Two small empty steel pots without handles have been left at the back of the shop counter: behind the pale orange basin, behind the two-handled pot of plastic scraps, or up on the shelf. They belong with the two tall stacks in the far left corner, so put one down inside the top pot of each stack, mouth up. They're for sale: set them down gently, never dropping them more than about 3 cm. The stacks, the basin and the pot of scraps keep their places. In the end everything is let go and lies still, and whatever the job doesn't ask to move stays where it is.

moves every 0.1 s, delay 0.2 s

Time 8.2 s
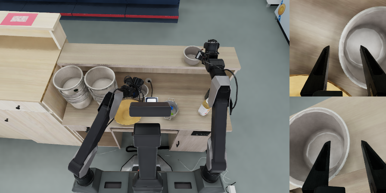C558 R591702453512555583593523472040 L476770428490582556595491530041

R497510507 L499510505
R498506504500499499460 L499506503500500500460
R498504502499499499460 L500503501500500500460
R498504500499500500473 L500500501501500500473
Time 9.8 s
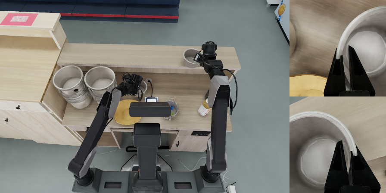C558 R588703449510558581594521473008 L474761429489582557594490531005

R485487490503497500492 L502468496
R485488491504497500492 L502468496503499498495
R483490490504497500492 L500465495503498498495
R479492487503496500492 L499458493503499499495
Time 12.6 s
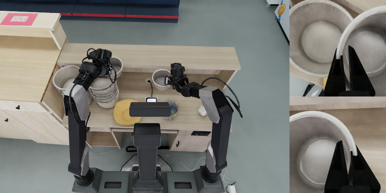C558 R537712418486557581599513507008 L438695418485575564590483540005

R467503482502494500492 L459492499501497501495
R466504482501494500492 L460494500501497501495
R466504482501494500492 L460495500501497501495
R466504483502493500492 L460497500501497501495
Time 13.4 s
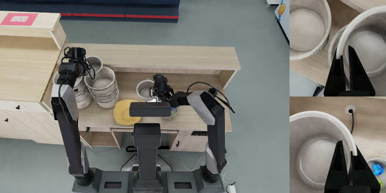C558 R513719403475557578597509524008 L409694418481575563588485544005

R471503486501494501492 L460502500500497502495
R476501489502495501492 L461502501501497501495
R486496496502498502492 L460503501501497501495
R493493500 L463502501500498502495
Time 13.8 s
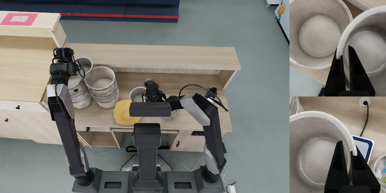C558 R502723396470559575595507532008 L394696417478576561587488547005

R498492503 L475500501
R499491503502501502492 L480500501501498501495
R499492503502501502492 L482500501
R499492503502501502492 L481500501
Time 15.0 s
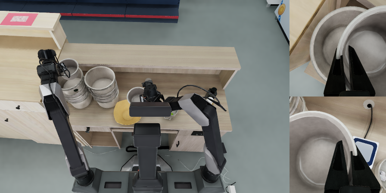C558 R499722396469557576594508533008 L373699418474576559586491550005

L496497500
L499497501
L500497501
L500497501
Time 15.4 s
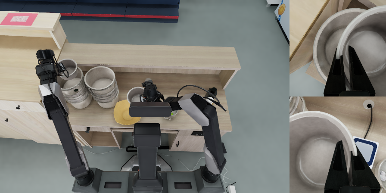C558 R499722396469557576594508532008 L371700418474576559586491551005

L500497501
L500497500
hold
hold
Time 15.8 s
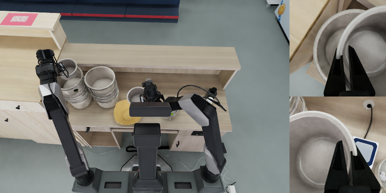C558 R499722396469557576594508532008 L371699418473576559586491551005

hold
L499508501499500499495
L498517502497500498495
L497528502495500496495
L497536502493500495495
L497539501492500495495
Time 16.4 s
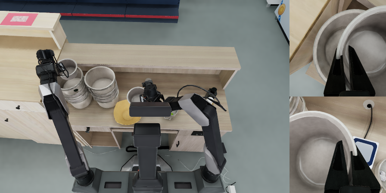C558 R499722396469557576594508532008 L371701419474577559586491551005

L497539501493501496495
L498536501494501496495
L498530500494500497495
L499524501495500497495
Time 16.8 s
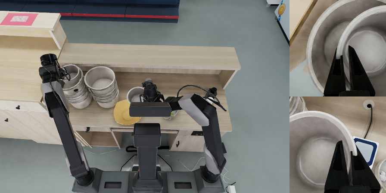C558 R499722396469557576594508532008 L370715419479583551585491551005

L499520501496500497495
L500516501497501498495
L500513500
L500511500498500498495
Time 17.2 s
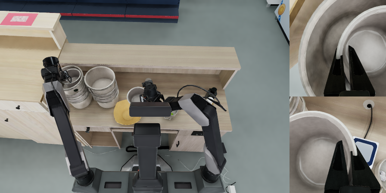C558 R499722396469557576594508532008 L370724419481587546585491552005

L501510500
L500510501498500499495
L500510500
L501510500498501498495
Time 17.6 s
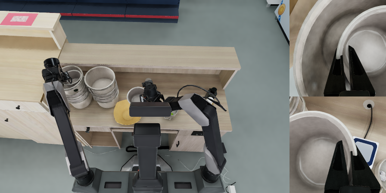C558 R499722396469557576594508532008 L370727420482588544585491551005

L501508500
L501504500
hold
hold
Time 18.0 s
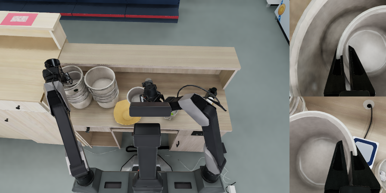C558 R499722396469557576594508532008 L370730419484589543585491551005

hold
hold
hold
hold
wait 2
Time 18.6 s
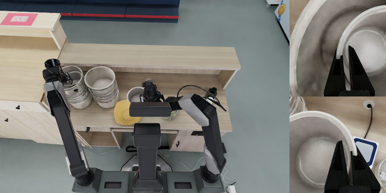C558 R499722396469557576594508532008 L370730420484589543585490551005

L499500500500500500521
L499500500500500500521
L500501500500500500516
hold
hold
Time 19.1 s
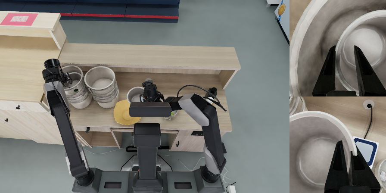C558 R499722396469557576594508532008 L370730420484589543585490551024

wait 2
L500492500501500501500
L500482500503499502500
L502465500507500504500
L504452500509500506500
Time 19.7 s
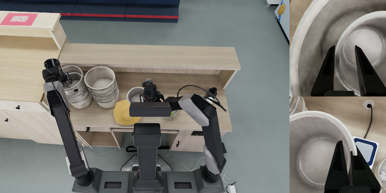C558 R499722396469557576594508532008 L370729420484589544585490551025

L511456498508502505500
L518466496507504503500
L528480494504507502500
L534487492502509502500
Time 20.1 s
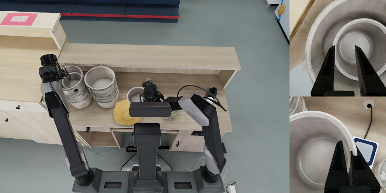C558 R499722396469557576594508532008 L371713419479582553586490549025

L538493491501510501500
L538495491501510500500
L538498491500510500500
L538499491500510500500
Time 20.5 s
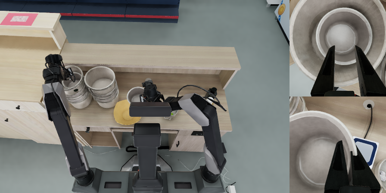C558 R499722396469557576594508532008 L383709416484580557592490539025

L538500491500510500500
L537500491500509500500
L537500491500509500500
L538500491500510500500
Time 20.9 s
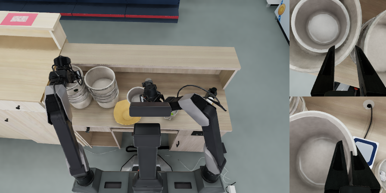C558 R499722396469557576594508532008 L397708413492580559596490527025

L538501491501510500500
L538501491501510500500
L538501490500510500505
L538500491500510500505
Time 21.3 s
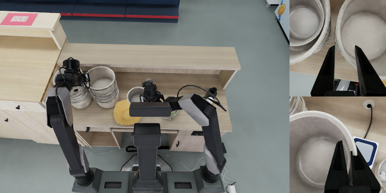C558 R499722396469557576594508532008 L411709410499580560598490514025

L538500491500511500505
L537500491500511500500
L537500491500510500500
L538500491500510500500
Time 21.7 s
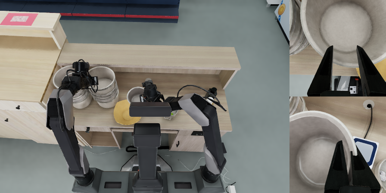C558 R499722396469557576594508532008 L425709406507580559599490501031

L538500491500510500500
L538501491500510500500
L538500491500510500505
L538500491500510500505
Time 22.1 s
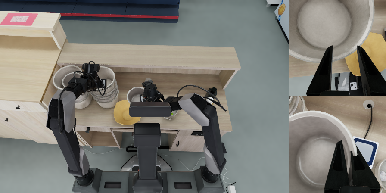C558 R499722396469557576594508532008 L438710403515581557599490488031

L537501491500510500500
L538501491500511500500
L538502491500511500500
L536502492500509500500
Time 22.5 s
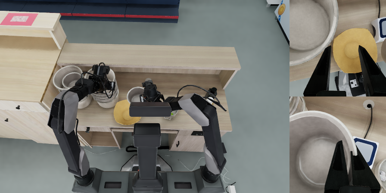C558 R499722396469557576594508532008 L452710399522580555596490476036

L524501495500506500500
L520500496500505500500
L519500496501505500500
L520500495501506500500
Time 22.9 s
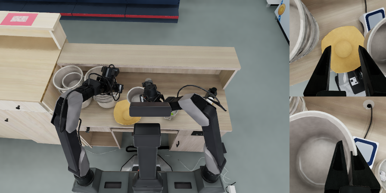C558 R499722396469557576594508532008 L463710397528580552593490466036

L516501496500505501500
L511501498
L510500498
L509500498500502500500
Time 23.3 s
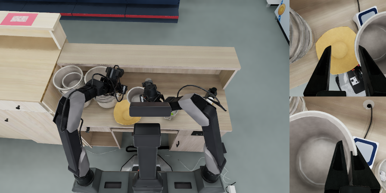C558 R499722396469557576594508532008 L469710395531580551591490460036

L510500498
L509500498500503500500
L510500497500503500500
L507500498
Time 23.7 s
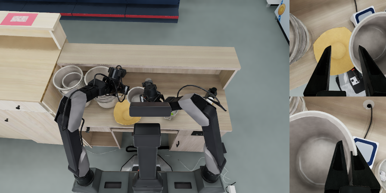C558 R499722396469557576594508532008 L472710395532580551590491458036

L505500499
L503500500
hold
hold
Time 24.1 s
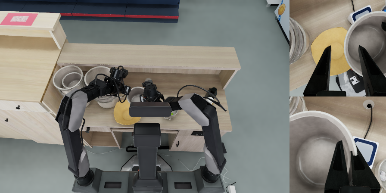C558 R499722396469557576594508532008 L473710394533580550590491456036

hold
hold
hold
hold
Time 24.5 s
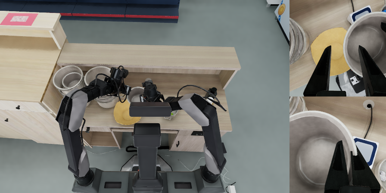C558 R499722396469557576594508532008 L474710394533580550589491456036

hold
L502507498502500499500
L504513498504501497500
L505520496504501497500
L505523498504500498500
L505521499503500498500
L505520501
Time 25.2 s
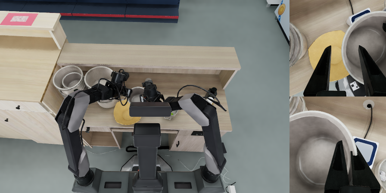C558 R499722396469557576594508532008 L476716395535577554589490456036

L504518502
L503516502
L502511502
L501509502
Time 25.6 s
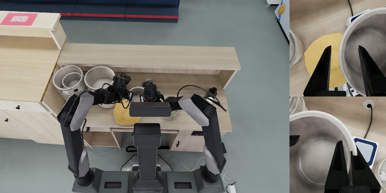C558 R499722396469557576594508532008 L478722395536575556589490456036

L500505501500500500464
L499503500500500500464
L499501500500500500477
L498501500
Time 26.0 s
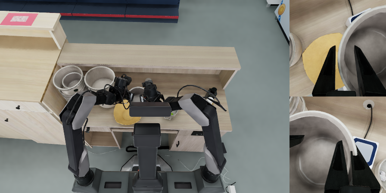C558 R499722396469557576594508532008 L479725396536575556589490455014

L498501500
L498501500
R499500500500499500532 L498501500
R499500500500499500532
R500500500500500500524
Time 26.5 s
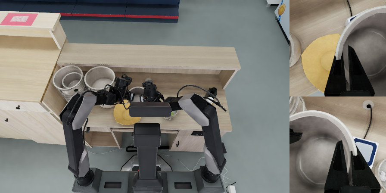C558 R499722396469557576594508532011 L479725396536574556589490455004

R500501500500500500505 L501498501
L501498501
L501498501
L501498501
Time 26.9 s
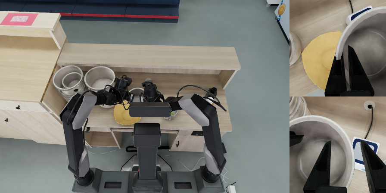C558 R499721396468557576594509533038 L478726395536576555589491455004

R502494497 L500498501
R504487493 L500498501
R508476486
R509469480502500501500
R510471476503500502500 L495492503
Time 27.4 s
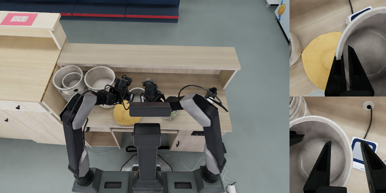C558 R500719395468557576594508533038 L478726395536575555589491455004

R511477474504500502500 L490484505500498499497
R511484475504500502500 L482475509500495499497
R510486476504500502500 L478471511499494499497
R508490480503500501500 L480475510499495500497
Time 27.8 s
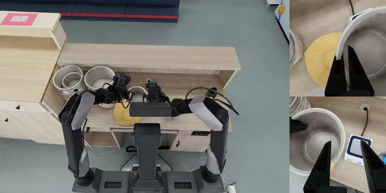C558 R504710386468553578594509533038 L476722396535576555589490456004

R508491478503499502500 L479476511500495500497
R510491476504499502500 L476476512499495500497
R508494481503500501500 L481482510499495500497
R506495484503500501500 L481483510500495499497
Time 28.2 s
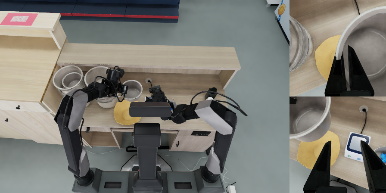C558 R507706378467549581594509533038 L468713400532576556592489462004

R506496485503500502500 L478484510499495500497
R504499488 L471483513499494500497
R502498495 L471482515500494500497
L470487515500494501497
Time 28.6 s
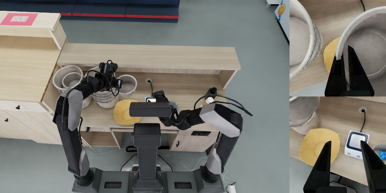C558 R509704372466545583594510533038 L460705404529577557594488468004

L469489516499494501497
L469492516499494501497
L468494516499494501497
L468497516499494501497
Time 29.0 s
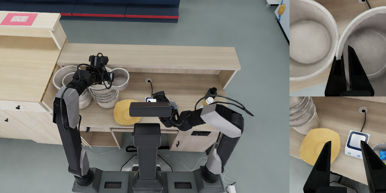C558 R510704372466545583594510533038 L449699410524576560596488476004

L467498516499494501497
L467500517499495501497
L469502516499495501497
L479503511500496501497
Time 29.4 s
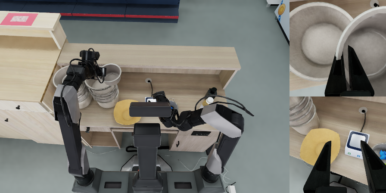C558 R510704372466545583594510533038 L437697416520577561598489483004

L483504508500497501497
L485504507499498501497
L483504507499497501497
L486504507
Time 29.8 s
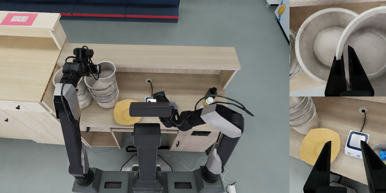C558 R510704372466545583594510533038 L429697420516577562599490487004

L491505504
L492504503499499500497
L493503503
L492504503499498501497
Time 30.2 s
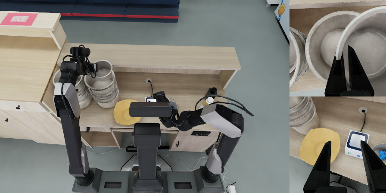C558 R510704371466545583594510533038 L424698422514577562599490490004

L492504503
L493504503
L494503503
L497504501
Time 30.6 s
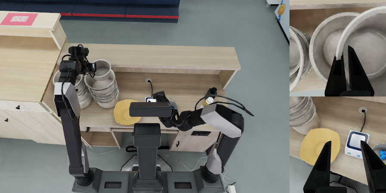C558 R510704371466545583594510533038 L422698423513577562599490491004

L499503500
L500502499
L499503499
L499503499
L500502499
hold
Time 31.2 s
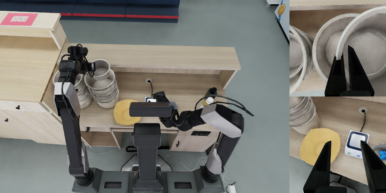C558 R510704371466545583594510533038 L421699424512578562599491492004

hold
hold
hold
L500508501499500500497
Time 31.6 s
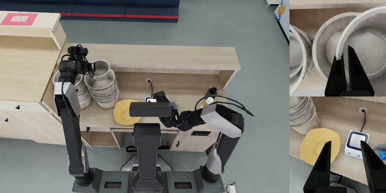C558 R510704371466545583594510533038 L421699424512578561599491492004

L499517501497500500497
L499528501493500500497
L499534501492500501497
L499538502492500501497
L499539500492500501497
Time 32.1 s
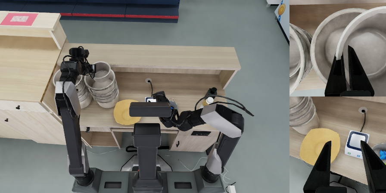C558 R510704371466545583594510533038 L421705424513580558599490492004

L500535500493500500497
L500529500494500500497
L500524500495500501497
L499519500496500501497
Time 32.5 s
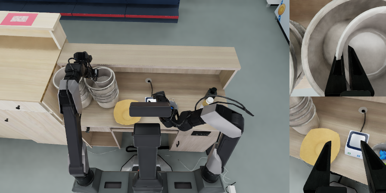C558 R510704371466545583594510533038 L421718424512585550599490492004

L500516500
L500514500498501500497
L501512500
L500511500
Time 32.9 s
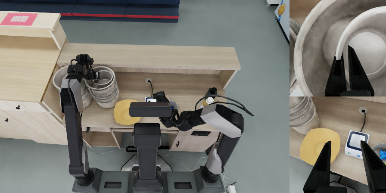C558 R510704371466545583594510533038 L420724425512587547599490493004

L500510500498500500497
L500510499
L500509500
L499506500
